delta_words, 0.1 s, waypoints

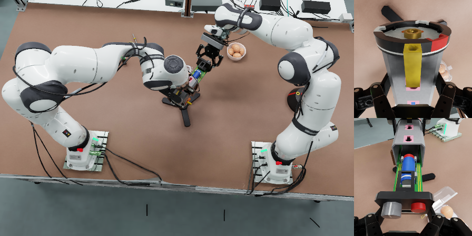R 158 1080 716, -41 71 -57, -82 0 58, 78. L 46 1038 555, 14 96 23, -82 -2 57, 75. Camera 1276, 1 93 36, 100 -1 0

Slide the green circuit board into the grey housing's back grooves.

R left 1 tipaway 0 close 40 L left 10 down 26 near 11 tipnear 3 cw 1 tipleft 2 close 40
